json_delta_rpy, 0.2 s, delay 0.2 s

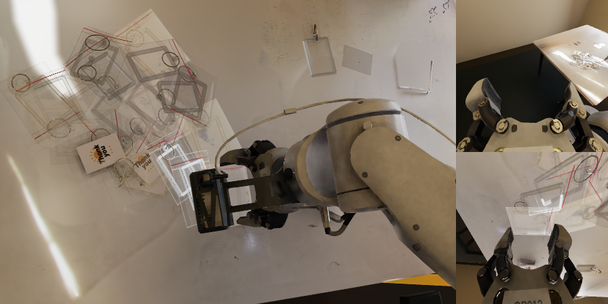R 376 -272 25, -1 19 -98, 99 11 1, 74. L 355 434 306, 88 -40 -26, -41 -91 1, 126. Camera 298 2 708, 18 -35 -92, -6 -94 35

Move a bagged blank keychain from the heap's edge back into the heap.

{"right": {"position": {"x": -0.3, "y": 1.3, "z": -4.9}, "rotation": {"roll": 0.2, "pitch": 0.1, "yaw": 0.0}}}
